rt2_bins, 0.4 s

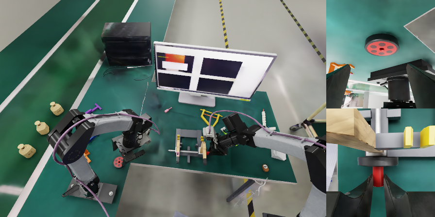R 258 -79 43, -12 69 -71, 99 8 -10, 16. L 160 338 54, -16 21 -96, -71 -70 -3, 86. Camera -141 80 869, 60 11 -79, 18 -98 0

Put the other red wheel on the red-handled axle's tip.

0 128 128 128 128 128 128 255 128 128 128 129 128 127 2
